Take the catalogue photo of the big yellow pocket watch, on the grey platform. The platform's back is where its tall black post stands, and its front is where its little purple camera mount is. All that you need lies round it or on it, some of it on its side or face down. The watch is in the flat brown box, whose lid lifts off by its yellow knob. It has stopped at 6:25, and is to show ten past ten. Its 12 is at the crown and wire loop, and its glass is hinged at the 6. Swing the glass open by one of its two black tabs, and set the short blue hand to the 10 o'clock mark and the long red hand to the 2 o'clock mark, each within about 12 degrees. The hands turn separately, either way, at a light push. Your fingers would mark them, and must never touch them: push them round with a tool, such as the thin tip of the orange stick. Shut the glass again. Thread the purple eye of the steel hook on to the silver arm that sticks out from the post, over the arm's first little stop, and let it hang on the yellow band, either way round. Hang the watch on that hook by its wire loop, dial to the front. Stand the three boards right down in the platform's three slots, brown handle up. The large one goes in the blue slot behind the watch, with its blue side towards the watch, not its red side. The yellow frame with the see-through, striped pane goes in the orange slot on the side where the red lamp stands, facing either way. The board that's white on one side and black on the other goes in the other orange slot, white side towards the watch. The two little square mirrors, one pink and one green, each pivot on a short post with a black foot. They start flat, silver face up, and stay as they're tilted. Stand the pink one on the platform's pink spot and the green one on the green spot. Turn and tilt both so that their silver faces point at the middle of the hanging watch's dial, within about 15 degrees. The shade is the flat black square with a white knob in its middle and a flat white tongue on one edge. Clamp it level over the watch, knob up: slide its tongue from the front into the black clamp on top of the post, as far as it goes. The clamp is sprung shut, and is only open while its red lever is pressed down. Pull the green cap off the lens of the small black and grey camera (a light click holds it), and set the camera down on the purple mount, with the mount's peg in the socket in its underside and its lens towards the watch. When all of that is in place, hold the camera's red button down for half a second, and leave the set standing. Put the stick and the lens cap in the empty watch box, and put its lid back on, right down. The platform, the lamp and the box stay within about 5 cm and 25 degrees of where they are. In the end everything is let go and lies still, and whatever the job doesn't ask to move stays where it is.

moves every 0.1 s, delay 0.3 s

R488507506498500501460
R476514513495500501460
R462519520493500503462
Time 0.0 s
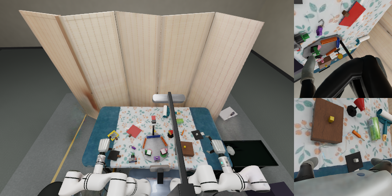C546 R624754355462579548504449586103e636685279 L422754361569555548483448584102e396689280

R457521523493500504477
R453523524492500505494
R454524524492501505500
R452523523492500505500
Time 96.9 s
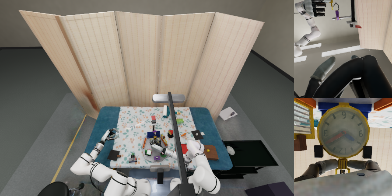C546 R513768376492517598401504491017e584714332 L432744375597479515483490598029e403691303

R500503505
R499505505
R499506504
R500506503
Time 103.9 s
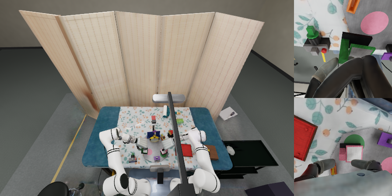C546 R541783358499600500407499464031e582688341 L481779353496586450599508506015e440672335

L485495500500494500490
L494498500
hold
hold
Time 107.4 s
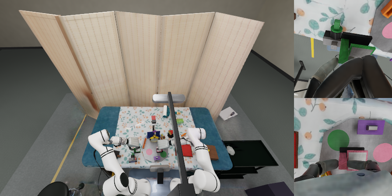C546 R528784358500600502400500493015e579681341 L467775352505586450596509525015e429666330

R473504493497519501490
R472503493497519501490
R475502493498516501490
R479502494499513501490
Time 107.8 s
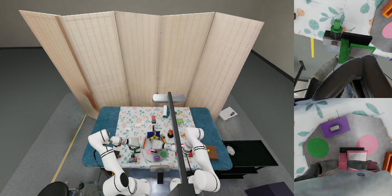C546 R516785357500600502403500525015e575682342 L467775352505586450596509525015e429666330

R484502496499510500490
R487501496499507500490
R493500497500503500490
R498500498
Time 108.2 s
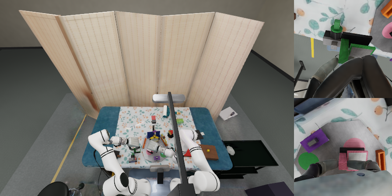C546 R507786355500600501411500546015e566687341 L467775352505586450596509525015e429666330

hold
hold
R500504499
R500507498499500500490
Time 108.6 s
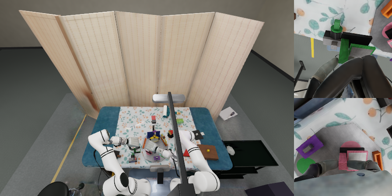C546 R504787355500600501413500550015e562688341 L467775352505586450596509525015e429666330

R501508498
R501507499499499500490
R500507499
R500507499
R500506499
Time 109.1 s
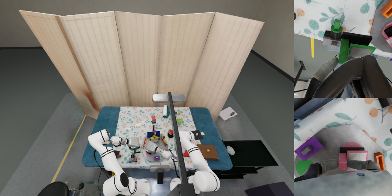C546 R505789354500600500413500550015e562690341 L467775352505586450596509525015e429666330

R500503499
hold
hold
hold
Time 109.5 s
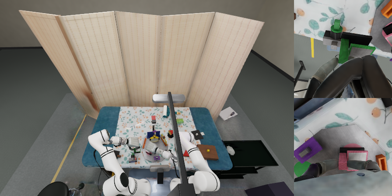C546 R505791354500600499413501550015e563692340 L467775352505586450596509525016e429666330

R500501500500500500527
R500501500500500500527
R500500500500500500516
R500500500500500500505
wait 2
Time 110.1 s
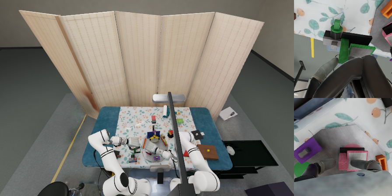C546 R504791354500600499413501550030e563692340 L467775352505586450596509525016e429666330

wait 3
R500491500
R500482500
R509475502 L511495495502497505490
R518473502 L522490490504493510490
R537478503 L533485487504491510490
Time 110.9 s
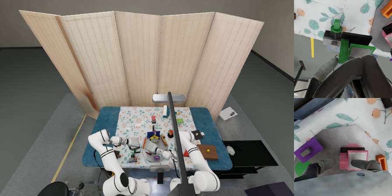C546 R505789354500600499413501549031e564690341 L467775352505586450596509525016e430665329

R551484503 L533487488503490510490
R559487504 L530491489501491506490
R557486503 L526494490500493503490
R558487502 L525497492499493502490
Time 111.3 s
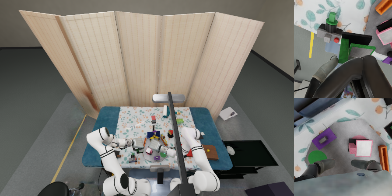C546 R515780354500600499413500549031e572680341 L476771349498590456592519535016e433655326

R558487502 L529497492498493501490
R558487503 L538499493497492498490
R559486504 L546502494497491496490
R560487504 L552505495497491493490
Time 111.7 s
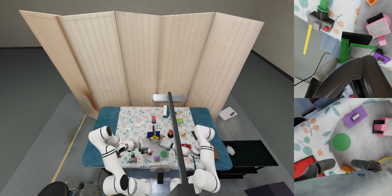C546 R538774356499600499413500549031e590672338 L487769347498590457587523544015e439650327

R559487504 L554506496496491491490
R558486504 L554510498497491491490
R558486504 L554514499498490492490
R558486504e519494481 L545524497499490494490
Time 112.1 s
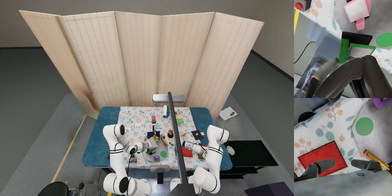C546 R561769357499600498413500550031e603664330 L506769346511588454581519555015e456653332

R557486503e518498483 L536531497501491496490e535543506
R547489503 L521534496502493499490e527542503
R536491502 L512532497502494500490
R518495501 L505519498
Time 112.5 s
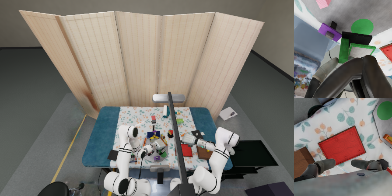C546 R584763359499600498413500550031e611660324 L526776348527586456574511567015e472665336

R506499501 L503505497
hold
hold
hold
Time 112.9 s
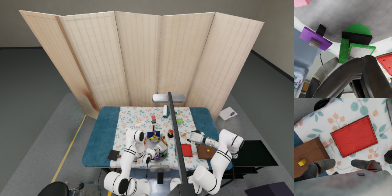C546 R597760360500600499413501550031e615661321 L530786347530587460569509572015e479677336

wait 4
L501505500500502499490
L501508500500503498490
L499509500499503498490
L499508500
L499508500
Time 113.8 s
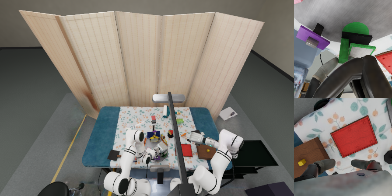C546 R596760360500600499413501550031e615661321 L531786347530586460571508570015e479678337

L499508500
L499507500
L499504501
L499502500
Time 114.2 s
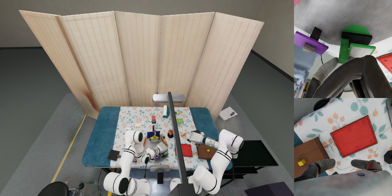C546 R596760360500600499413501550031e615661321 L531789347531586459572507569015e477681337

hold
hold
hold
hold
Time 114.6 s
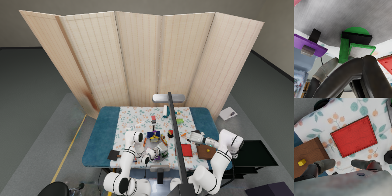C546 R596760360500600499413501550031e615661321 L531791347531586459572507569015e477683337

hold
hold
L500500500500501500525
L500500500500501500525
L499500500500500500516
L500499501501500500506
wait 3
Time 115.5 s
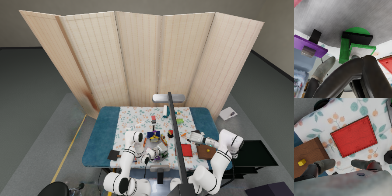C546 R596760360500600499413501550031e615661321 L531791347530586458573507568030e477683337

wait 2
L498493503
L495486507
L497482513503503495500
L501483515505507491500
L504492513507509489500
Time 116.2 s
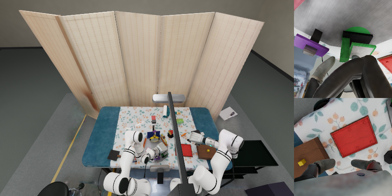C546 R596760360500600499413501550031e615661321 L531789348530586458573507568031e476682338

L508498513509511487500
L508503508508511487500
L508503507508510488500
L509503507507510488500
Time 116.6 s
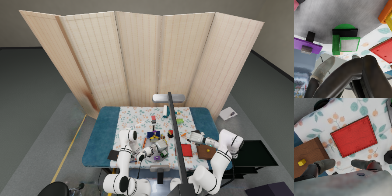C546 R596760360500600499413501550031e615661321 L532784353537585462580492559031e467683339

L509503507507510488500
L504503504505506494500
L500502500
hold
